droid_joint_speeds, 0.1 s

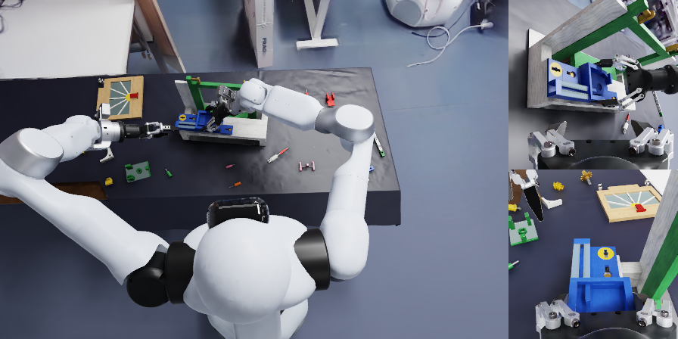R joints 22 70 -72 71 67 -25 -32, 576 144 104, 14 70 -70, 98 -19 0, 80. L joints 110 52 -22 -85 -142 23 59, 501 244 182, 22 -79 -57, -18 -61 77, 90. Camera -28 -21 1167, 34 -2 -94, -9 -100 -1

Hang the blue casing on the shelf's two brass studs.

[0.00, 0.00, -0.04, 0.00, 0.02, 0.03, 0.02, 0.56, 0.00, 0.00, 0.00, 0.00, 0.00, 0.00, 0.00, 0.00]
